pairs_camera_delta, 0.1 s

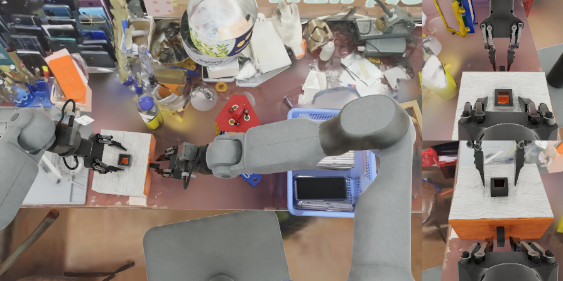R -156 74 1193, -64 13 76, 10 -96 25, 31. L -249 53 1142, 57 25 78, -9 97 -24, 57. Camera 1228, 0 -25 -97

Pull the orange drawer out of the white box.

R: position x=-1 y=+1 z=+0 rotation rx=+0.0 ry=+0.0 rz=-0.3 grip=+1 | L: position x=+2 y=+2 z=+3 rotation rx=-0.2 ry=+0.0 rz=+0.1 grip=-1
